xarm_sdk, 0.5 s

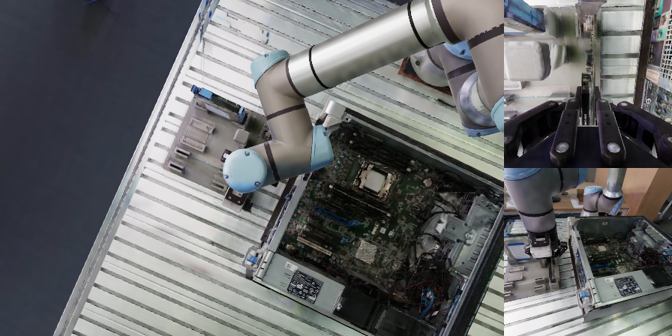R 424 -301 97, -7 1 -100, 2 100 0, 16. Camera 481 -278 1494, -4 -2 -100, -40 92 0
arm.set_servo_cartesian([424.0, -300.8, 97.1, 179.8, -3.9, 178.7])
arm.set_gripper_position(153)

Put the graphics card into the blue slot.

arm.set_servo_cartesian([425.1, -301.3, 140.4, 180.0, -3.7, 178.6])
arm.set_gripper_position(4)
